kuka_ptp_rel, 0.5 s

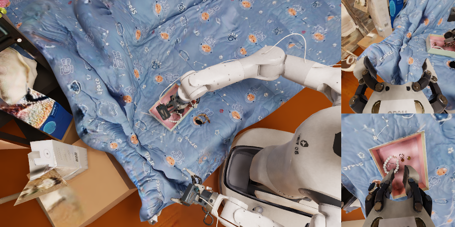R joints -26 -70 19 -60 -31 -12 66, 578 -76 83, 28 26 -92, 77 -64 5, 22. L joints 113 -80 -88 -122 79 -3 -26, 450 239 184, 95 -14 -29, -15 -99 0, 126. Camera 473 236 1236, 9 -24 -97, -94 -33 0

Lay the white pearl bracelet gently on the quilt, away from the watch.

R: PTP_REL {A1 -0.99, A2 -3.16, A3 -1.21, A4 6.80, A5 -0.54, A6 -2.03, A7 -1.65}
R: GRIP(22.3)
